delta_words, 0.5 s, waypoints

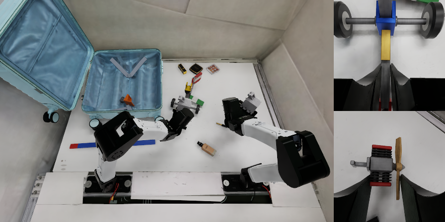R 377 783 432, 65 47 59, 68 -1 -74, 47. L 71 824 441, 26 54 80, 95 1 -32, 14. Camera 850, -1 86 51, 100 1 0

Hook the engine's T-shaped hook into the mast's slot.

R down 1 near 1 tipaway 0 close 45 L left 1 away 1 tipaway 0 close 14
